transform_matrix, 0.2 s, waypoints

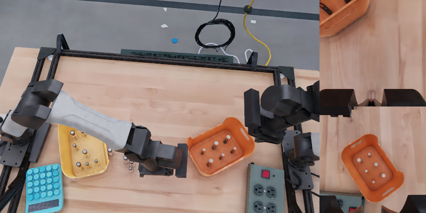R 6 -280 194, 1 46 -89, 100 -3 0, 33. L -77 21 36, 0 -31 -95, -100 3 0, 7. Camera -307 -7 967, 44 1 -90, 7 -100 2
right matrix: 0.029 0.999 0.013 0.006 0.890 -0.032 0.455 -0.280 0.456 -0.001 -0.890 0.194; gripper: 0.033
left matrix: -0.030 -1.000 -0.005 -0.077 -0.951 0.030 -0.309 0.021 0.309 -0.005 -0.951 0.036; gripper: 0.007

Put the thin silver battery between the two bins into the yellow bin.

right matrix: 0.028 1.000 0.013 0.006 0.890 -0.031 0.455 -0.280 0.455 -0.001 -0.891 0.194; gripper: 0.032
left matrix: 0.035 -0.999 0.015 -0.060 -0.946 -0.038 -0.321 0.052 0.321 -0.003 -0.947 0.090; gripper: 0.000
